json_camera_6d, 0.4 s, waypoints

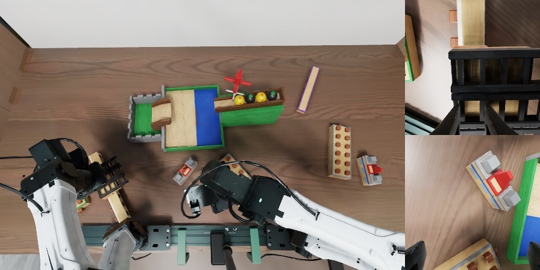R 18 142 653, -42 8 91, -25 -97 -3, 77. L -318 140 675, -8 21 97, 85 -50 18, 19. Camera 806, -2 -34 -94
{"right": {"position": [0.018, 0.142, 0.653], "rotation": [-0.874, 0.242, -0.421, -0.251, -0.967, -0.033], "gripper": 0.077}, "left": {"position": [-0.318, 0.140, 0.675], "rotation": [-0.525, -0.840, 0.139, 0.847, -0.500, 0.178], "gripper": 0.019}}

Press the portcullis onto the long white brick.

{"right": {"position": [0.018, 0.142, 0.653], "rotation": [-0.873, 0.244, -0.422, -0.257, -0.966, -0.027], "gripper": 0.077}, "left": {"position": [-0.316, 0.144, 0.685], "rotation": [-0.516, -0.847, 0.130, 0.852, -0.492, 0.178], "gripper": 0.005}}
